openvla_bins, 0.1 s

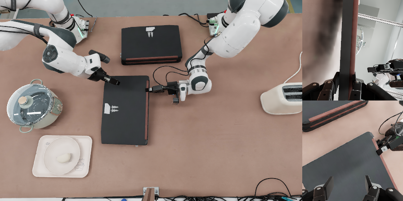R -194 -101 951, 52 20 83, 75 37 -55, 63. L -21 -59 1040, -100 9 4, -5 -11 -99, 28. Camera 1052, -2 -34 -94

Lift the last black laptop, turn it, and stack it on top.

127 138 128 122 137 122 183 128 128 128 128 128 128 0
